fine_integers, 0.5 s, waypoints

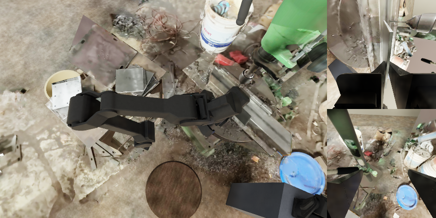R 351 -307 272, 76 2 -65, 1 -100 -2, 86. L 184 52 151, 57 -53 -63, 56 -32 77, 3. Camera -117 167 738, 34 16 -93, 41 -91 -1
35095,-30651,27204,-28376,53,-12996,8600,18352,5163,15087,20167,10642,3534,324

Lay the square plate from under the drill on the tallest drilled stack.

35094,-30650,27208,-28365,41,-13014,8600,16197,8279,18449,19946,10661,3543,27
